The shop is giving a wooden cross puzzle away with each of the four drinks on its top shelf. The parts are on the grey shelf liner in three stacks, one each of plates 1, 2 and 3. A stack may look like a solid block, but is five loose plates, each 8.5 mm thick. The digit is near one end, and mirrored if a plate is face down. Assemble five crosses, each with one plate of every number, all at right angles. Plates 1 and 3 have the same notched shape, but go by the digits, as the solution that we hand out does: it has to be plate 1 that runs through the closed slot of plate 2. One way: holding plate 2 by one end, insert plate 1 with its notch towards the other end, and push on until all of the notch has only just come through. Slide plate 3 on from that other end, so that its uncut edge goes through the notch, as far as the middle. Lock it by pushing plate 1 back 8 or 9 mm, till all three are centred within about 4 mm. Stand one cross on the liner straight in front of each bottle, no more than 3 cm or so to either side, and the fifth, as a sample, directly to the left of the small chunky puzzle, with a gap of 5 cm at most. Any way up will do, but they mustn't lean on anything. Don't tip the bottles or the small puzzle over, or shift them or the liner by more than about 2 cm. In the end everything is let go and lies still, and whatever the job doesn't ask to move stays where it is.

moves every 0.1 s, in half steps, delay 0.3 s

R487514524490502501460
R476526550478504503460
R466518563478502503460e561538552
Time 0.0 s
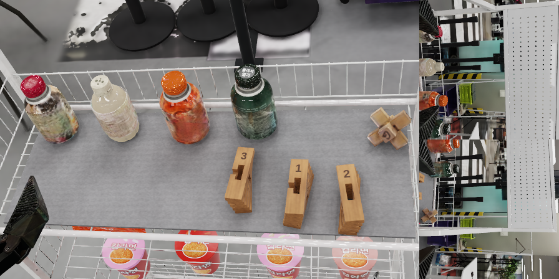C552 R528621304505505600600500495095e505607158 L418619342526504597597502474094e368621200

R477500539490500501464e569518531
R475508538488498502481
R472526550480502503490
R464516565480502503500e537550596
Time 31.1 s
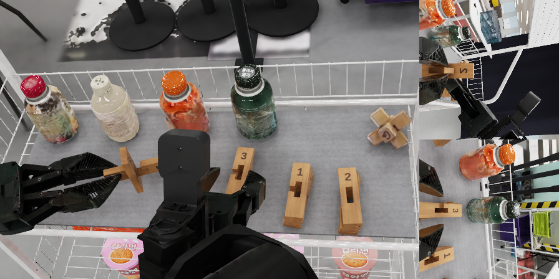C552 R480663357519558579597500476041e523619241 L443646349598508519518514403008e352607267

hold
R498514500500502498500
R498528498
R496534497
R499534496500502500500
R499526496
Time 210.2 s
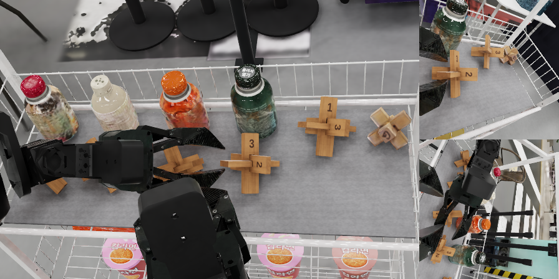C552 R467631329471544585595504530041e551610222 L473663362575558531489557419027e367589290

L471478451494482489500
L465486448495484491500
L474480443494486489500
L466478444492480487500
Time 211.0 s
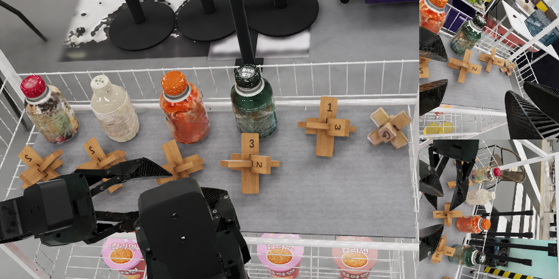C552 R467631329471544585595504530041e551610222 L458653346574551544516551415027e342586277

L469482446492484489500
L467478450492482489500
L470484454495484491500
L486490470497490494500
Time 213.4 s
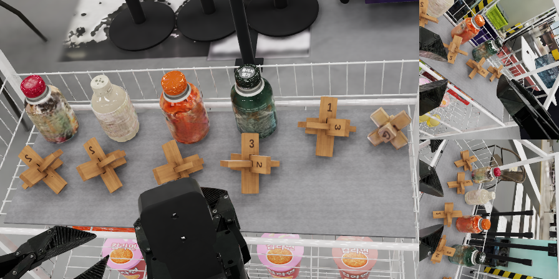C552 R467631329471544585595504530041e551610222 L440643322565544562552535422027e324578257

hold
hold
hold
hold
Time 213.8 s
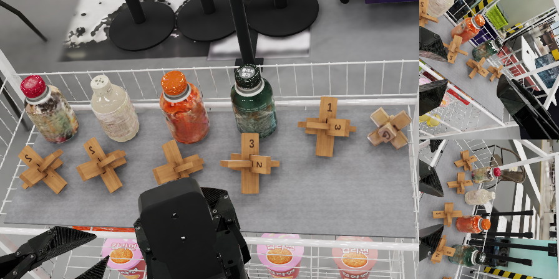C552 R467631329471544585595504530041e551610222 L441643322565544562552535422027e324578257

done
